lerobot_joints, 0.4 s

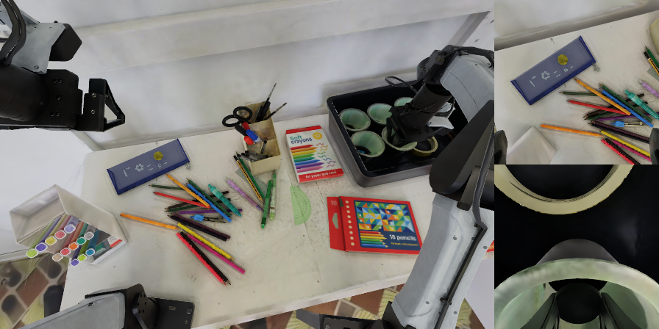R joints -14 142 128 -75 1 65, 467 -351 47, 1 -2 -100, -98 -18 0, 29. L joints 14 76 99 -85 6 10, 271 280 321, 48 1 -88, 3 -100 0, 98. Camera 58 -1 567, 51 9 -86, 10 -99 -4
{"right_j1.pos": -14.1, "right_j2.pos": 141.9, "right_j3.pos": 128.0, "right_j4.pos": -75.5, "right_j5.pos": 0.9, "right_j6.pos": 65.5, "right_grip.pos": 29, "left_j1.pos": 13.6, "left_j2.pos": 76.4, "left_j3.pos": 99.3, "left_j4.pos": -84.7, "left_j5.pos": 5.7, "left_j6.pos": 10.4, "left_grip.pos": 100}

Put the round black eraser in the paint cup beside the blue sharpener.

{"right_j1.pos": -14.5, "right_j2.pos": 141.4, "right_j3.pos": 128.0, "right_j4.pos": -75.0, "right_j5.pos": 0.0, "right_j6.pos": 64.7, "right_grip.pos": 0, "left_j1.pos": 13.6, "left_j2.pos": 76.4, "left_j3.pos": 99.3, "left_j4.pos": -84.7, "left_j5.pos": 5.7, "left_j6.pos": 10.4, "left_grip.pos": 100}
